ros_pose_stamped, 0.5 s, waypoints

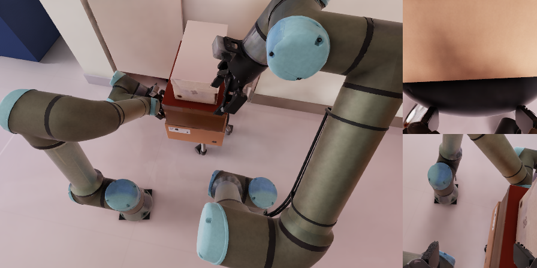R 161 -65 586, -2 42 -91, 100 5 1, 87. L 433 97 137, -17 -79 -59, -98 21 -1, 88. Camera -189 -9 1041, 48 -3 -88, -2 -100 2
right_pose: {position: {x: 0.1608, y: -0.0648, z: 0.5862}, orientation: {x: -0.672, y: -0.708, z: -0.151, w: 0.155}}
right_gripper: {position: 0.0866}
left_pose: {position: {x: 0.4334, y: 0.0970, z: 0.1372}, orientation: {x: 0.558, y: -0.695, z: 0.287, w: 0.351}}
left_gripper: {position: 0.0876}

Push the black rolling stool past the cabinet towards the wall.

right_pose: {position: {x: 0.1608, y: -0.0648, z: 0.5862}, orientation: {x: -0.673, y: -0.707, z: -0.152, w: 0.156}}
right_gripper: {position: 0.0872}
left_pose: {position: {x: 0.4188, y: 0.0297, z: 0.1373}, orientation: {x: 0.560, y: -0.695, z: 0.286, w: 0.347}}
